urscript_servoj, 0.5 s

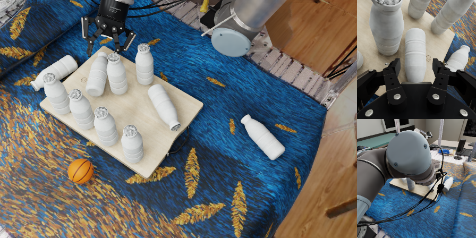R joints -67 -109 137 -126 -49 -104, 436 -186 90, 64 14 -76, 54 -79 30, 61. Camera 783 312 765, -42 -27 -87, -62 79 6
servoj([-1.1775, -1.9096, 2.3896, -2.1954, -0.8628, -1.8079])
rq_move(77)

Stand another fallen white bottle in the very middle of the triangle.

servoj([-1.1242, -1.7810, 2.4325, -2.4069, -0.8745, -1.7400])
rq_move(88)
